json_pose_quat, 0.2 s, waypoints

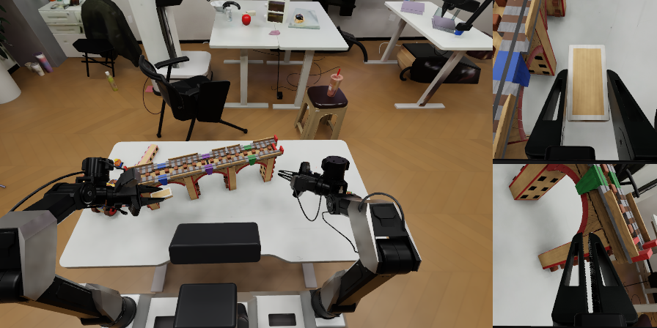R 360 -202 190, 57 78 -26, 66 -24 71, 5. L 288 199 191, 31 -81 -49, -94 -35 -2, 31. Camera -86 -54 804, 62 -4 -78, -4 -100 1
{"right": {"position": [0.360, -0.202, 0.190], "rotation": [0.033, -0.501, -0.615, -0.607], "gripper": 0.005}, "left": {"position": [0.288, 0.199, 0.191], "rotation": [0.281, 0.705, -0.497, 0.421], "gripper": 0.031}}

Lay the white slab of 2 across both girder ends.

{"right": {"position": [0.352, -0.192, 0.196], "rotation": [0.056, -0.495, -0.613, -0.613]}, "left": {"position": [0.295, 0.185, 0.209], "rotation": [0.283, 0.701, -0.503, 0.419], "gripper": 0.000}}
